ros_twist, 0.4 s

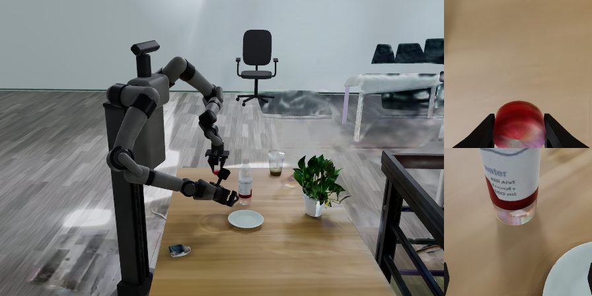R 371 -20 96, 27 86 -44, 94 -33 -6, 89. L 282 80 158, -2 1 -100, -98 -18 2, 31. Camera 898 -1602 922, -31 89 -34, 94 33 0

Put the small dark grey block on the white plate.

right_twist: {linear: {x: -0.021, y: -0.093, z: -0.003}, angular: {x: -0.26, y: 0.18, z: -0.13}}
right_gripper: {position: 0.090}
left_twist: {linear: {x: 0.007, y: -0.003, z: -0.115}, angular: {x: 0.00, y: 0.01, z: 0.09}}
left_gripper: {position: 0.018}
